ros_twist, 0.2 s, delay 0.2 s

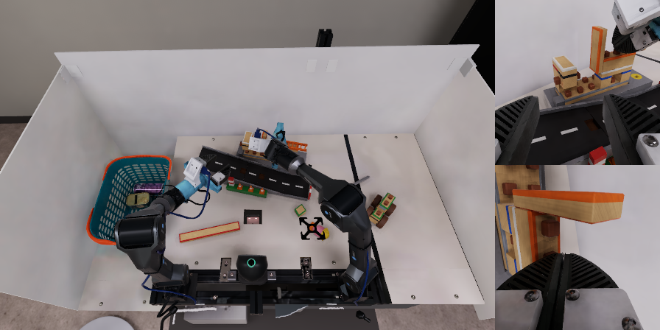R 484 -66 150, 70 -12 -71, 70 -12 71, 0. L 382 153 161, 76 -63 -18, -64 -77 -1, 59. Camera -196 35 1006, 56 2 -83, 0 -100 -2

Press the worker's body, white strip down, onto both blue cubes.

right_twist: {linear: {x: 0.041, y: -0.010, z: -0.025}, angular: {x: -0.03, y: 0.09, z: -0.02}}
right_gripper: {position: 0.000}
left_twist: {linear: {x: 0.000, y: 0.000, z: 0.000}, angular: {x: 0.00, y: 0.00, z: 0.00}}
left_gripper: {position: 0.059}
